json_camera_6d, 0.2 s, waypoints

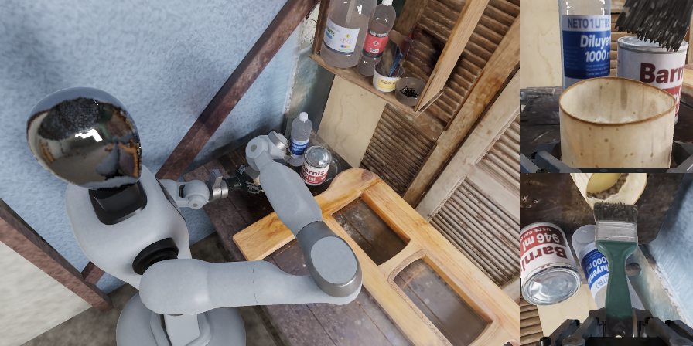R 80 -88 1213, 22 -15 96, -70 -71 5, 23. L 21 5 1444, 85 -25 46, 48 71 -51, 94. Camera 1258, -1 -57 -82
{"right": {"position": [0.080, -0.088, 1.213], "rotation": [-0.679, 0.686, 0.260, -0.700, -0.712, 0.049], "gripper": 0.023}, "left": {"position": [0.021, 0.005, 1.444], "rotation": [0.203, -0.659, -0.725, 0.483, 0.711, -0.511], "gripper": 0.094}}

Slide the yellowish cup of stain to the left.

{"right": {"position": [0.130, -0.047, 1.197], "rotation": [-0.865, 0.428, 0.263, -0.465, -0.880, -0.098], "gripper": 0.000}, "left": {"position": [-0.005, -0.030, 1.464], "rotation": [0.180, -0.676, -0.715, 0.589, 0.656, -0.471], "gripper": 0.088}}
